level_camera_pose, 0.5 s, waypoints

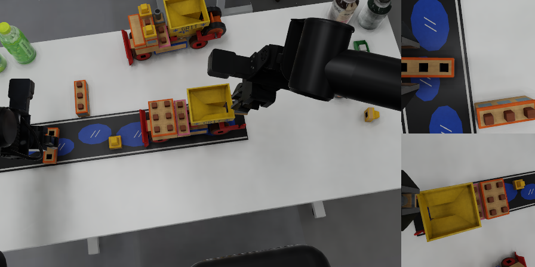R 85 900 367, -34 94 2, 7 1 100, 18. L -396 1051 313, 0 99 17, 100 -1 1, 46. Camera 1113, 0 95 31, 100 0 0
R521725342466594502507501600018 L401763328500599517600499501046

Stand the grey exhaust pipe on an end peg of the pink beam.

R506717346465594500499500600000 L401762329501598517600499500045
